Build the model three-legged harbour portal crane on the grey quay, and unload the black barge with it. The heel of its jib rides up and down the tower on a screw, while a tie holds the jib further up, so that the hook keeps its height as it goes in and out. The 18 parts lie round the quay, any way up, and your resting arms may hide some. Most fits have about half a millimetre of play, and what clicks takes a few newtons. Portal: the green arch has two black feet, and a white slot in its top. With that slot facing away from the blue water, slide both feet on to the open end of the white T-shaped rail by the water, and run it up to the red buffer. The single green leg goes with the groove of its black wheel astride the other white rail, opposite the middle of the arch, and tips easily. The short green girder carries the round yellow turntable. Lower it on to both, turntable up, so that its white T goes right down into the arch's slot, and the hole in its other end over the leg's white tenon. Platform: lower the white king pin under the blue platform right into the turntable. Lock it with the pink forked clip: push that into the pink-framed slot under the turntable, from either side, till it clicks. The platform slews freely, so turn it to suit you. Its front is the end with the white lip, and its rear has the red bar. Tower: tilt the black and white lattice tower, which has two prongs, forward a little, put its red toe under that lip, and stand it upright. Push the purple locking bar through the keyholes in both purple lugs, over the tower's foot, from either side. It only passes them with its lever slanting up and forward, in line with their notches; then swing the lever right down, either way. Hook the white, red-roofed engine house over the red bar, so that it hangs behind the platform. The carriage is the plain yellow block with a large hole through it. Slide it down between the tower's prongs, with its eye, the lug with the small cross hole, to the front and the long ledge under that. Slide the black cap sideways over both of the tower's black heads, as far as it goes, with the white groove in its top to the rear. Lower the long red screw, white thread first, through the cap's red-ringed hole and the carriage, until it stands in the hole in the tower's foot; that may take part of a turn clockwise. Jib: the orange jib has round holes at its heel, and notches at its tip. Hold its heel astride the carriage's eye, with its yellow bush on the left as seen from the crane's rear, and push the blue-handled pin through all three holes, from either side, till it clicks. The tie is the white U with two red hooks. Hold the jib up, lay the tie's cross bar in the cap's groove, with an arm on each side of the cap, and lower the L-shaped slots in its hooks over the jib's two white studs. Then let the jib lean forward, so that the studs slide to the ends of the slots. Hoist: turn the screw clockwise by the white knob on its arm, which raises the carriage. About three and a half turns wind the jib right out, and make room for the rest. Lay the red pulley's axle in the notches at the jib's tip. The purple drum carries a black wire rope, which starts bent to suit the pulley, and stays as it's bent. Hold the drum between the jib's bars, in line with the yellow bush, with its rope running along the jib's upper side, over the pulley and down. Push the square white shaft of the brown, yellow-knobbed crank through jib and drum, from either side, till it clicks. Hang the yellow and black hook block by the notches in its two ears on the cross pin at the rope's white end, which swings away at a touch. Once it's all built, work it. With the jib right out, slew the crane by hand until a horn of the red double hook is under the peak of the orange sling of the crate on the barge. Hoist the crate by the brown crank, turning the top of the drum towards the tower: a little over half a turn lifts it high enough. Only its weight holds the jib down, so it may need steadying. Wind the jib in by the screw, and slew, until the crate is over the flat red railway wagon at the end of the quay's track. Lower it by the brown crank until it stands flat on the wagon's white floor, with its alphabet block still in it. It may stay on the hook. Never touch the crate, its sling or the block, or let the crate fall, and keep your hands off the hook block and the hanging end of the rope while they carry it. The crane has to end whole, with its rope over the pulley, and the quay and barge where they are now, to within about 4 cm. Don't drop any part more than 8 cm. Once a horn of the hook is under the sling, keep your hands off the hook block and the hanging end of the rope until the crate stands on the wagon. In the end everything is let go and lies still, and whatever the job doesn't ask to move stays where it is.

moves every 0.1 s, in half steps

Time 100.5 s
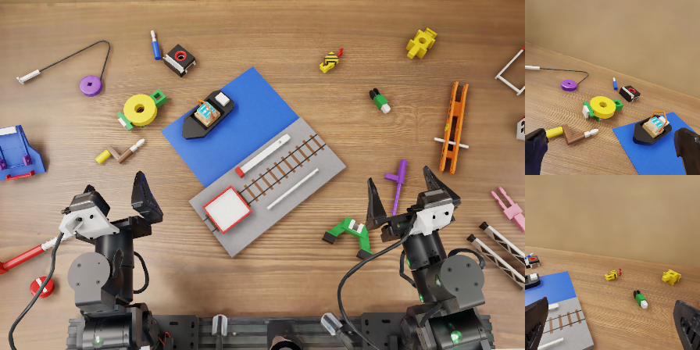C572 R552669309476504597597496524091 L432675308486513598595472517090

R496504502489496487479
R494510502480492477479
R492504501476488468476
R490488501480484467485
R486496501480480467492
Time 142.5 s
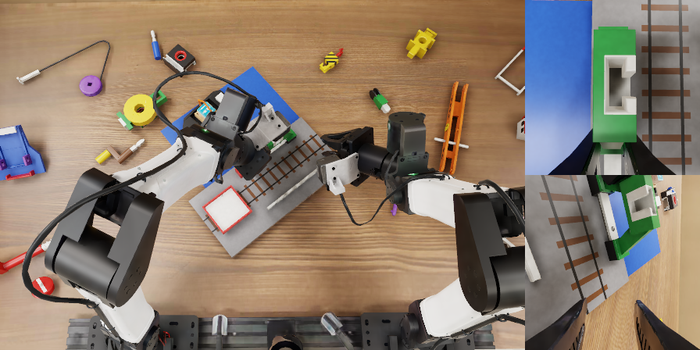C572 R526705337432556548481424562035 L494711335536588529564499424014

L481508483
L479508480
L477508478
L475508478
L477508478
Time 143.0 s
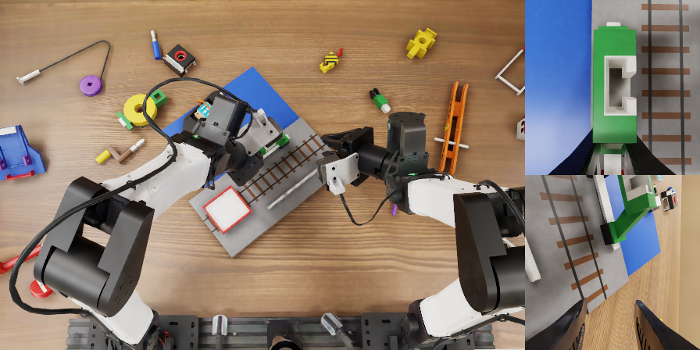C572 R526705337432556548481424562035 L490711331536589529564499424014

L479508480
L485508485
L487508487
L487508487
L487508487
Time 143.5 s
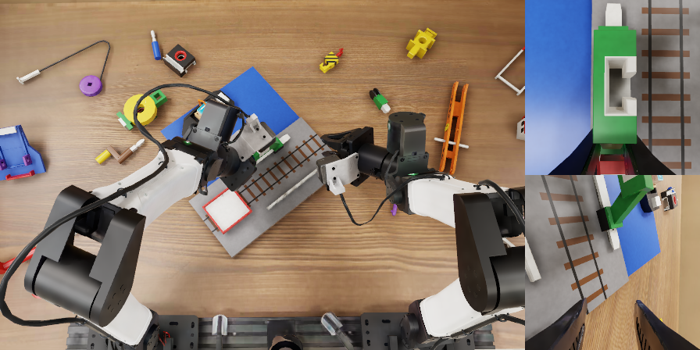C572 R526705337432556548481424562035 L487711329536589528565498424014

L489508487
L489508487
L491508489
L491508489
L491508489
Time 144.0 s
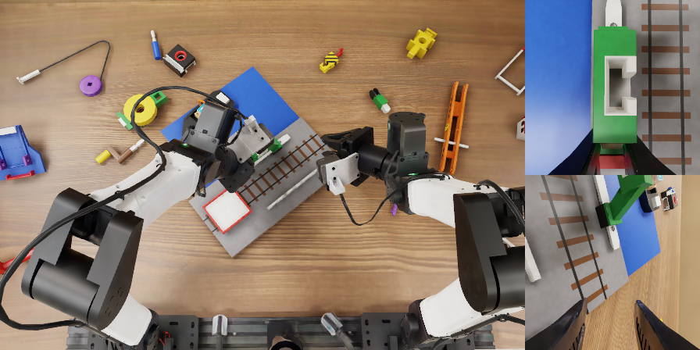C572 R526705337432556548481424562035 L487711329536589529564499423014

L491508491
L491508491
L491508489
L491508491
L491508491
L491508491
L491508491
L491508491
L491508489
L491508489
L487510489494498504490
L485514487494498506490
L483516485492498505490
L481518483491498507490
L481518483491498507490
L481518483491498507490
L481518483491498507490
L481518483491498507490
L481518483491498507490
L481518483491498507490
L481518483491498507490
L481518483491498507490
L481518483491498507490
L481518483491498507490
L481518483491498507490
L481518483491498507490
L481518483491498507490
L491508491496498504490
L500500500500500500490
L500500500500500500514
L498500498500500500510
L500500500500500500507
L504496504
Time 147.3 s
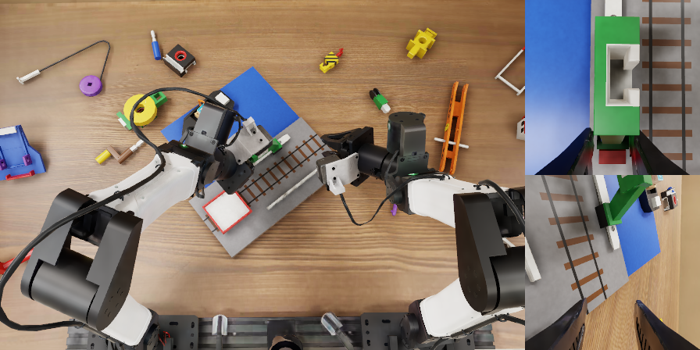C572 R526705336432556548481424562035 L486712328535589528565499424023

L504496504
L504496504
L504496504
L504496504
L504496504
L504496504
L504496504
L502498504
L502498504
L502498502
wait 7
R511502511490510503500 L496486498
R524504524481522509500 L492476493
R536504533475532512500 L485450489
R544508535469540516500 L479424488
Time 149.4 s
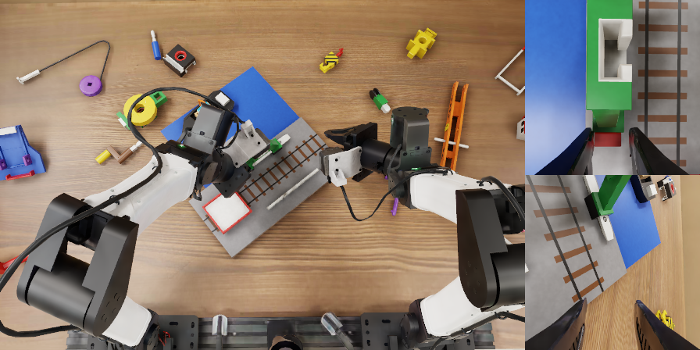C572 R529704339434557549488428569035 L483711324532592524565497424023

R546510535467542516500 L488430499508500495500
R547512537465544516500 L503442518515502491500
R549512538467546516500 L509460521513502491500
R552510536467546516500 L509464519511502493500
R554512534467546518500 L509464519511502491500
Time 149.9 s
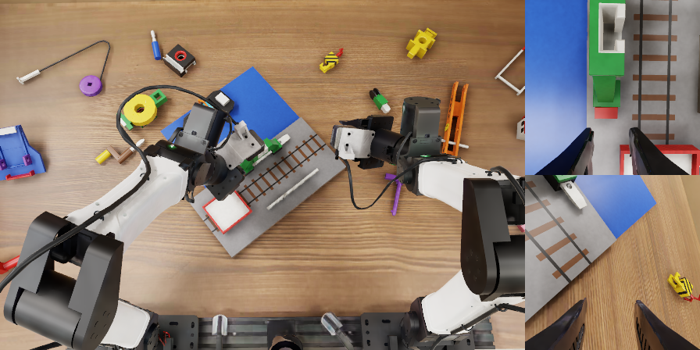C572 R536705346440561552513443581035 L481707322532592524565497424023

R554512534469546518500 L511464521511502491500
R554512532469548518500 L511464519511502491500
R554512530469548518500 L511470517509502493500
R556510530469548518500 L509478515506500494500
R558510530471548518500 L505488510
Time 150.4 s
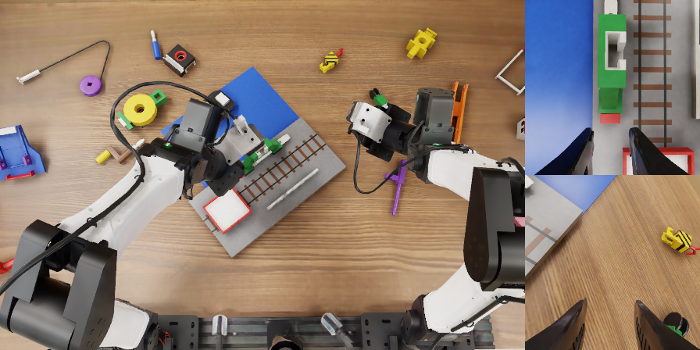C572 R545707352447564555540462583035 L482703324535590527564498423023

R558510528471548518500 L504496504
R558512526473548518500 L502498504
R558512526473548518500
R560512524473548520500
R559510522475548518500
